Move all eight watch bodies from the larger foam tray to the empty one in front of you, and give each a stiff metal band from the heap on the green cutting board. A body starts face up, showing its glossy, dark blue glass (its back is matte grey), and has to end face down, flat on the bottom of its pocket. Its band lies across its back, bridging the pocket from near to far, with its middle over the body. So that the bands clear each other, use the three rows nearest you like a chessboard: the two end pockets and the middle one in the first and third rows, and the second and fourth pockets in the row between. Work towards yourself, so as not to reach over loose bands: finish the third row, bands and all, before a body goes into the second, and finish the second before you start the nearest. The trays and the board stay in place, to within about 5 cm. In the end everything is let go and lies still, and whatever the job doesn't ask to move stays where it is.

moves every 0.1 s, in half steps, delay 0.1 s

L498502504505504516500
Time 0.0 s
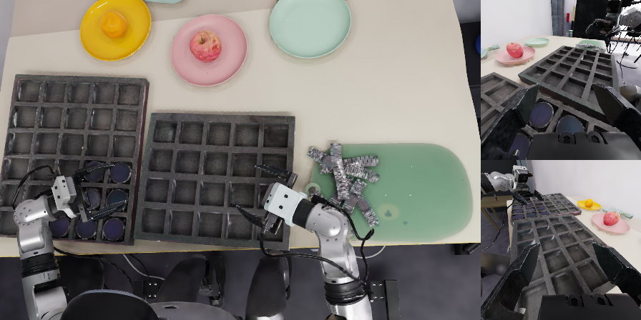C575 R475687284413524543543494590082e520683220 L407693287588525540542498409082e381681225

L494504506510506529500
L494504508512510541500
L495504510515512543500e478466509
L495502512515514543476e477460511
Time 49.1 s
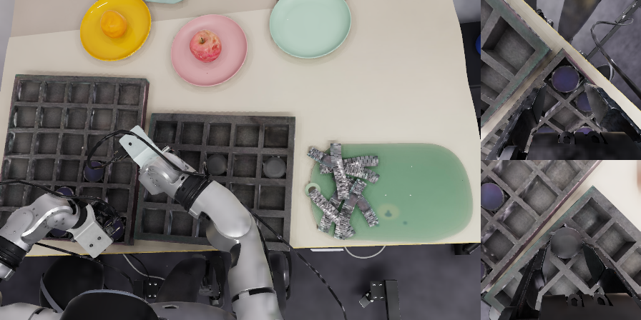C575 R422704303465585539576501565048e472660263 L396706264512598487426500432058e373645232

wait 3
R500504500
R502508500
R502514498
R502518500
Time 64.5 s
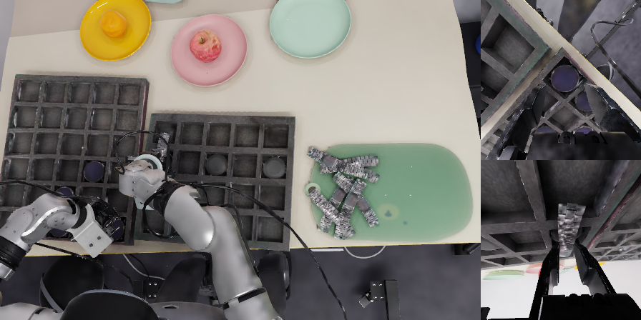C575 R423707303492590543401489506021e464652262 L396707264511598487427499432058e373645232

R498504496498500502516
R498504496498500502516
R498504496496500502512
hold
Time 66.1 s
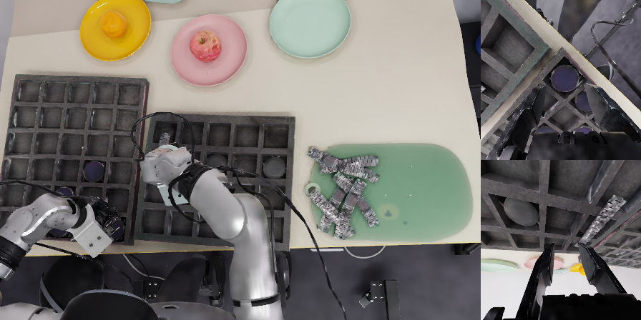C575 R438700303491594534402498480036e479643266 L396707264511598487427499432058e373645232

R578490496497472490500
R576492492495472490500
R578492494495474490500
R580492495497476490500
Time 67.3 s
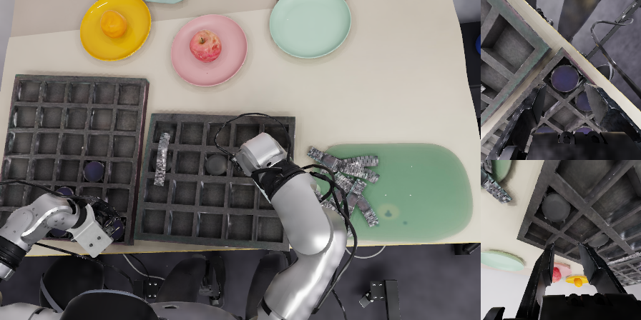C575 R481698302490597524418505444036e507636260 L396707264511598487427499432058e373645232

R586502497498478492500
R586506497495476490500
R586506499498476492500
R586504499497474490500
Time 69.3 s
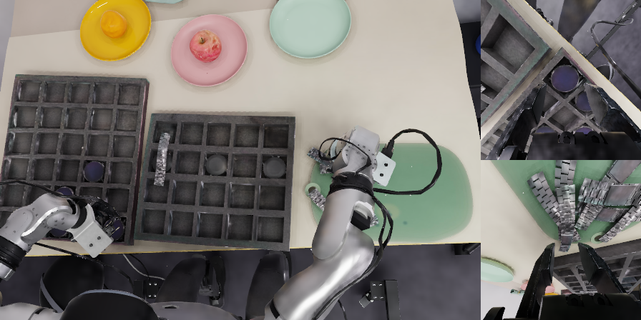C575 R519704301488599510458504409036e514640256 L396707264511598487427499432058e373645232

R508502502
R508500500
R508500500
R510500499
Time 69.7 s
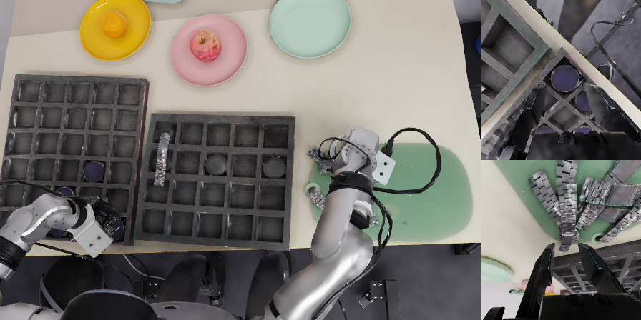C575 R519705301489599510459504409036e513640256 L396707264511598487427499432058e373645232

R508500500
R504498502
hold
hold
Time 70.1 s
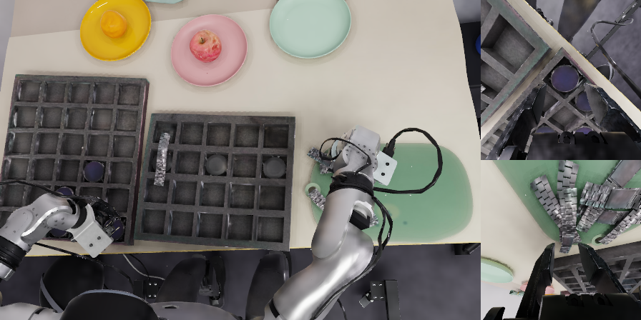C575 R520705301490599510458505409036e513641257 L396707264511598487427499432058e373645232

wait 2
R502518500
R502536498500502498500
R500540498
R496530502
R496518504
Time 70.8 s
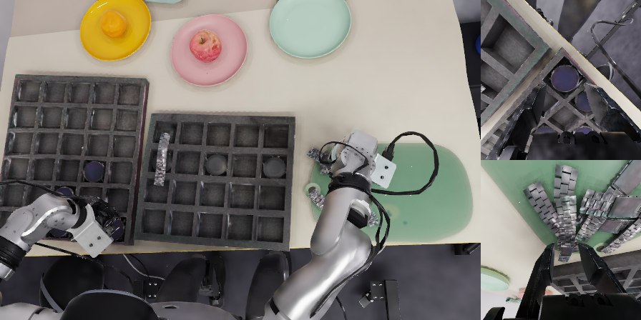C575 R521710300492599508458504409036e513643257 L396707264511598487427499432058e373645232

R496512504
R496506502
R496504500
R496504500500502502473
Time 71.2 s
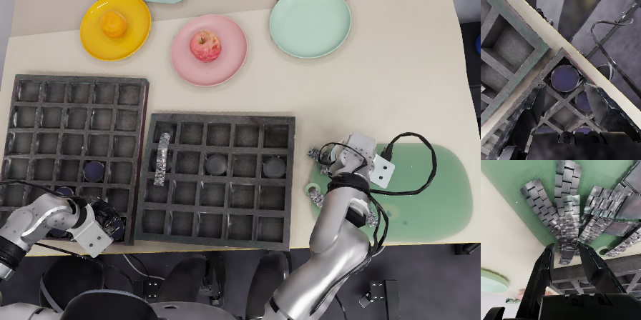C575 R520712300492599509459505409036e513644258 L396707264511598487427499432058e373645232

R498504500500502504473
R498504500500502502484
R498504500500500502484
R498504498500500502484
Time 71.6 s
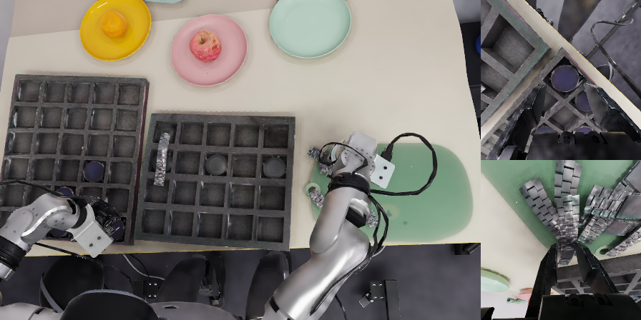C575 R520712300491599509458505409025e513644257 L396707264511598487427499432058e373645232

R498482498
R498460498
R490448499498516500490
R484448497496532500490
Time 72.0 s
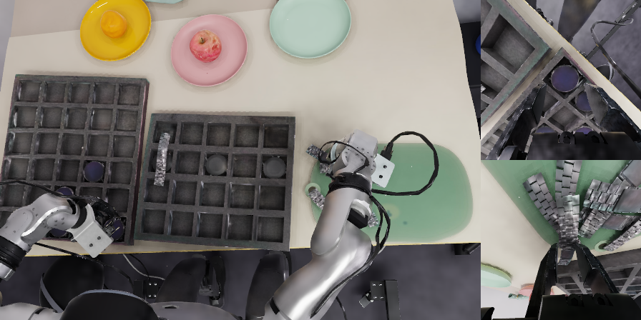C575 R519706301490599511457506410025e513641257 L396707264511598487427499432058e373645232

R460458494494544500490
R442464493496550502490
R426472494496546502490
R416478495496540504490
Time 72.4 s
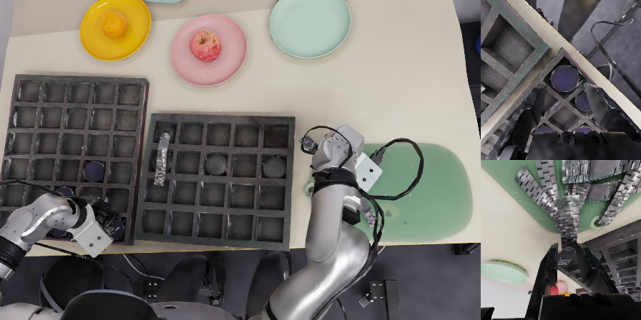C575 R511700301494599512434505425025e510634257 L396707264511598487427499432058e373645232

R424482494496532504490
R422482496498530506490
R418482499500530504490
R408482501500530506490
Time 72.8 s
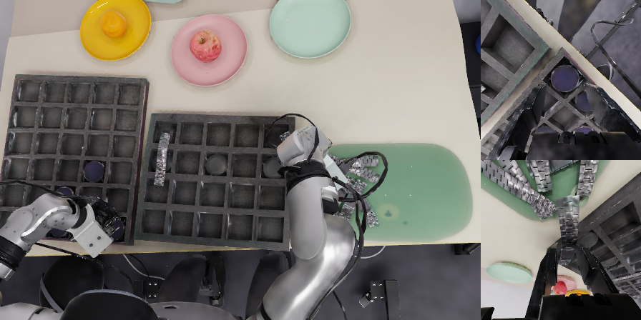C575 R498698301496599512421504439025e505632259 L396707264511598487427499432058e373645232

R434484500500520506490
R436484504502520506490
R430484506502524504490
R408484503502528506490
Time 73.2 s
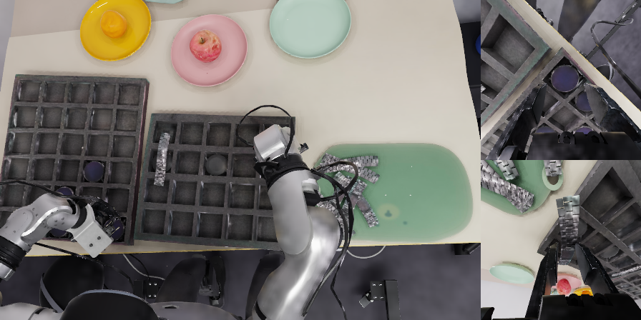C575 R487698300498599512413504451025e501632261 L396707264511598487427499432058e373645232

R432484502502520508490
R434488502502522508490
R426488506502526506490
R412490505502530508490
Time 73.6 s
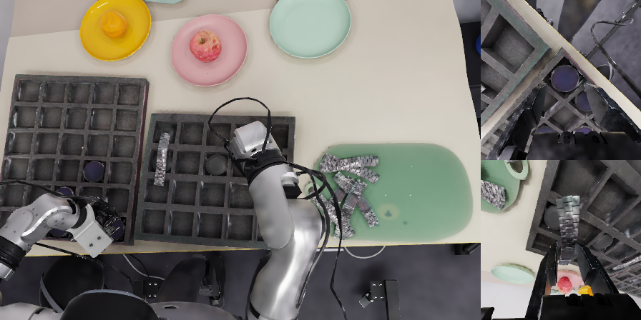C575 R475698300499599512407504463025e494632263 L396707264511598487427499432058e373645232

R416490507504536508490
R422492506504538508490
R430494506504532508490
R444496507504534508490
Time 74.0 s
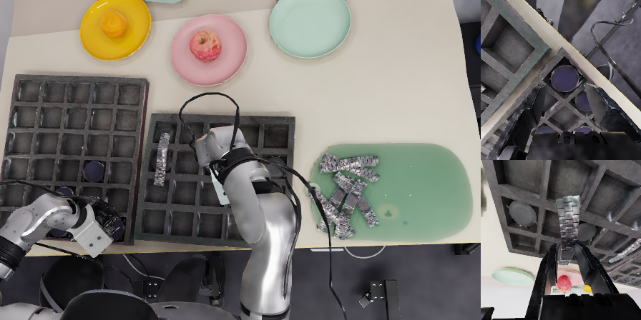C575 R462698300500599513402503481025e487634265 L396707264511598487427499432058e373645232

R456498509504532508490
R462500506504530508490
R472500504502520506490
R482504503500514506490
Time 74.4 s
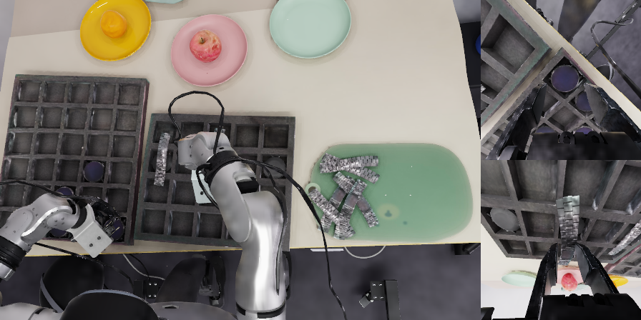C575 R456700301501599516400501499025e483635265 L396707264511598487427499432058e373645232

R488508503500510504490
R490508505502510504490
R488508505504508504490
R490510503502508506490
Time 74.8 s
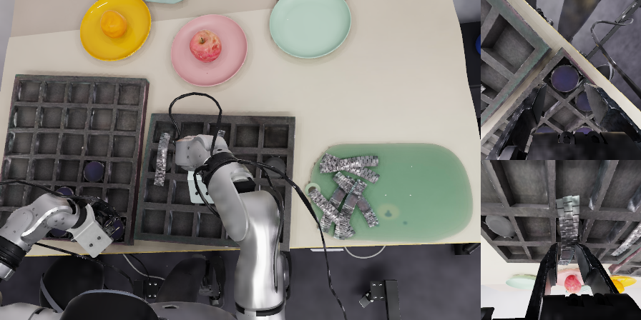C575 R456702301502599516400501504025e483637265 L396707264511598487427499432058e373645232

R490512501502508504490e506512504
R492506502502506504490
R490496505
R494490506
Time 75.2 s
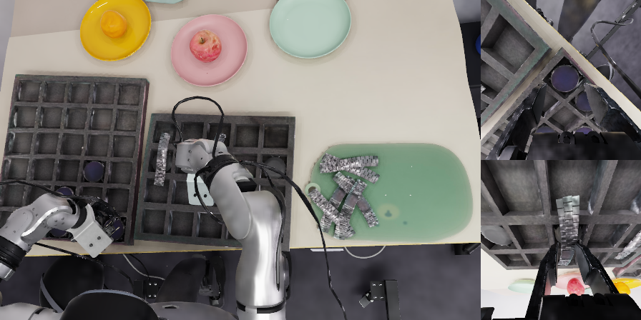C575 R455704300501599515400500508025e483638266 L396707264511598487427499432058e373645232

R494490504
R496492504
R496492504
R496494504
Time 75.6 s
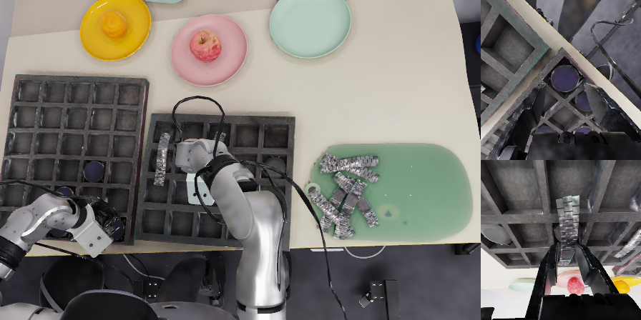C575 R455704300501599516400499508025e483638266 L396707264511598487427499432058e373645232

R496494502
R498496502
hold
hold
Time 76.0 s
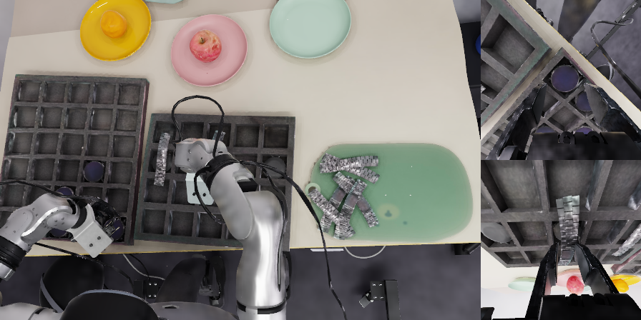C575 R455703301500599516400499508025e483638266 L396707264511598487427499432058e373645232

hold
R498510498496496502490
R496520496494494502490
R496526496494496502490
R498524496
R500518498
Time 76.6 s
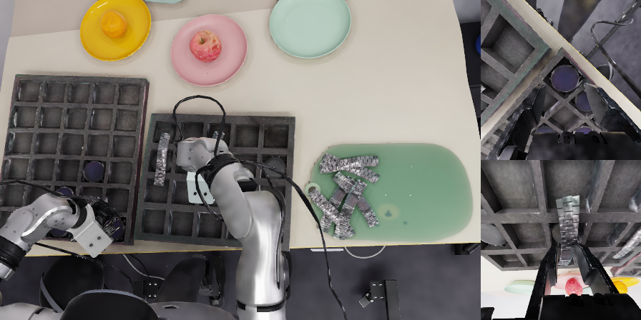C575 R454706301498599514400498505025e483640266 L396707264511598487427499432058e373645232

R502514498
R502512498
R504510496
R504510496498500498514
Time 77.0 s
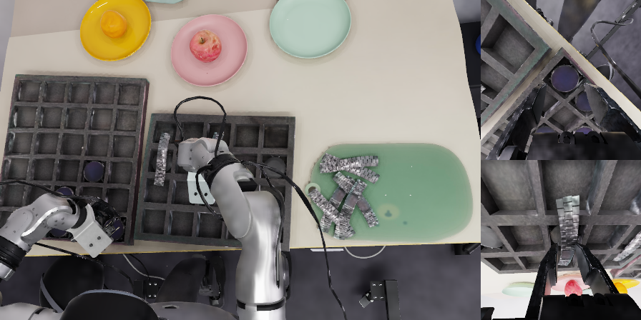C575 R454707301498599515400497505025e482641266 L396707264511598487427499432058e373645232

R504508496498500498512
R504508498498500498509
R504508498
R502504498
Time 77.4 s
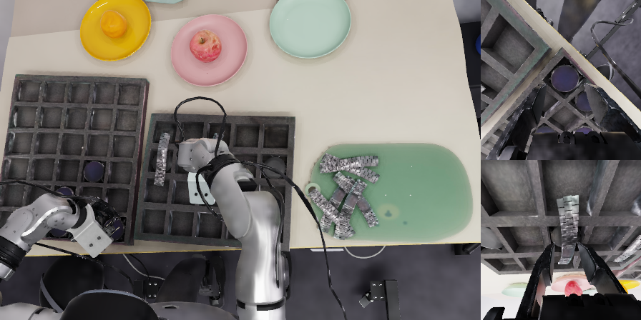C575 R454707301498599514400498506036e482641266 L396707264511598487427499432058e373645232

hold
R508478496500504500500
R514454493498508500500
R539452484498510500500
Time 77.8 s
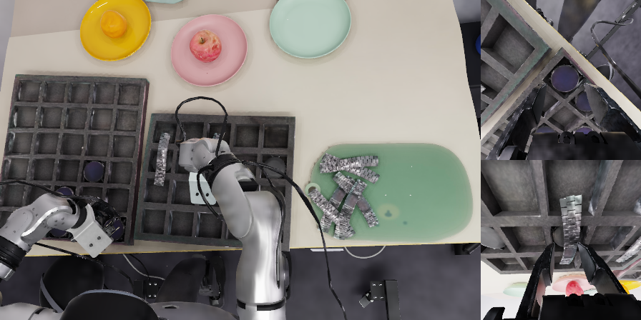C575 R456705300500599514400499507036e485639266 L396707264511598487427499432058e373645232

R553466475496512502500
R568478468496512500500
R545490475496506498500
R547492477498504500500
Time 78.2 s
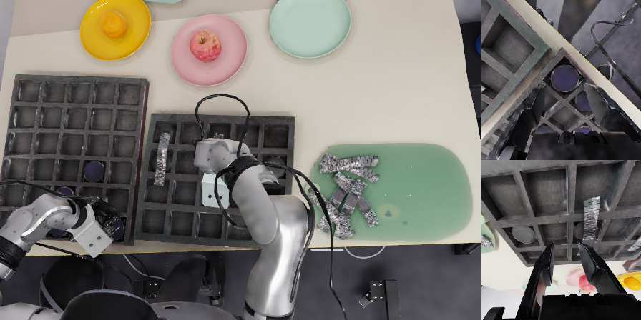C575 R467700297501599512401499515036e494632263 L396707264511598487427499432058e373645232

R557494477498504500500
R575490474500508500500
R547494479e547498479
R547496479498502498500e547502477
